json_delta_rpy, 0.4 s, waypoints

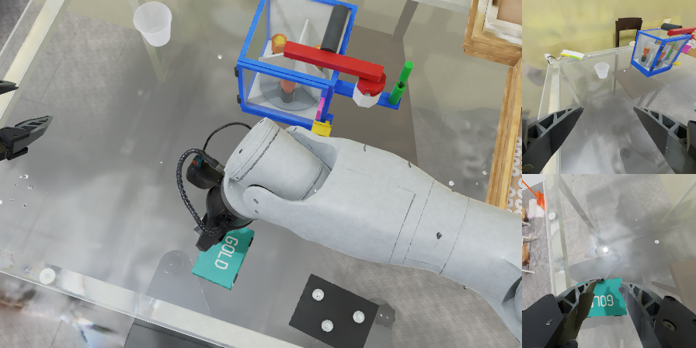R 286 84 79, -9 37 -93, 96 -23 -18, 39. L 355 404 154, 75 -32 -58, -40 -92 -1, 79. Camera 123 -42 834, 32 10 -94, 30 -95 0

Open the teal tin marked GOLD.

{"right": {"position": {"x": -31.3, "y": 10.4, "z": -5.6}, "rotation": {"roll": -13.7, "pitch": -7.1, "yaw": 10.5}, "grip": 0.48}}
